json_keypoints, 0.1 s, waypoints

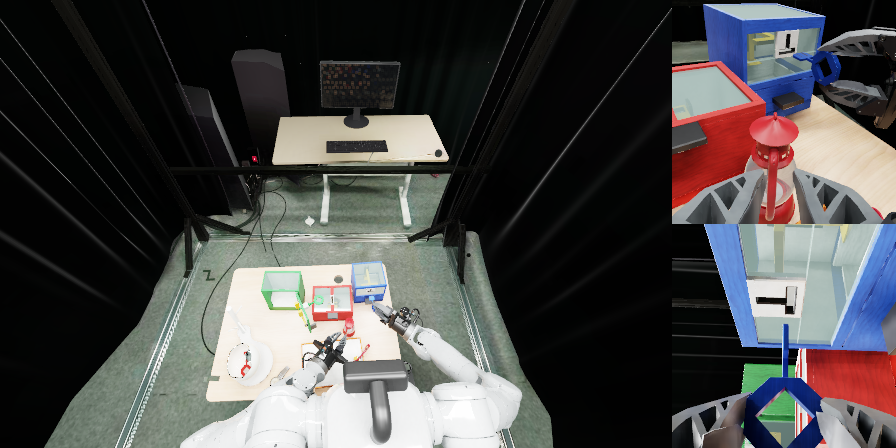R 424 -96 120, 65 76 0, 0 0 -100, 40. L 313 48 118, 75 -55 -37, -56 -82 8, 15. Camera -57 72 1274, 64 -1 -77, -3 -100 -1
{"right": {"points": [346.9, -187.2, 119.9, 424.3, -95.5, 149.8, 424.4, -95.6, 90.0]}, "left": {"points": [222.5, 113.6, 161.9, 303.0, 33.6, 119.3, 322.7, 62.4, 116.6]}}

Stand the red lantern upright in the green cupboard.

{"right": {"points": [345.8, -185.7, 119.6, 422.9, -93.7, 130.0, 423.0, -93.7, 110.0]}, "left": {"points": [223.7, 108.0, 157.2, 306.4, 32.7, 110.4, 324.9, 61.4, 109.5]}}
